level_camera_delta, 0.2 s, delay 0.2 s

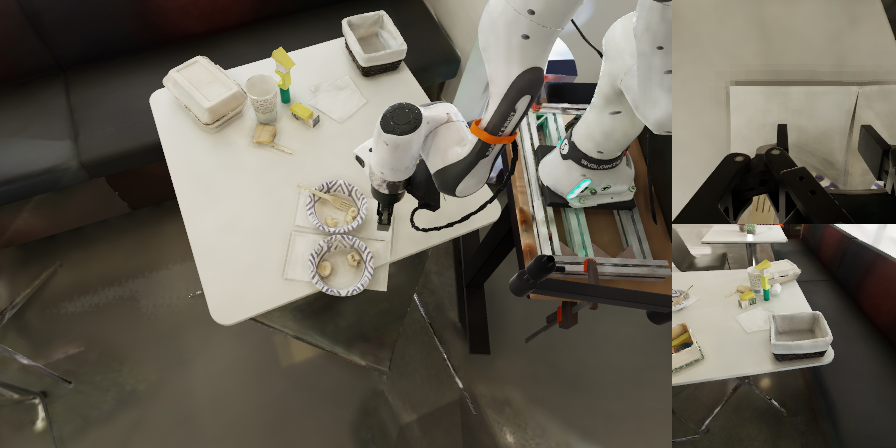R 115 915 497, 0 100 0, -13 0 -99, 56. Camera 975, 0 89 46, 100 0 0

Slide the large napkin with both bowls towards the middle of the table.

R498503499500500500499
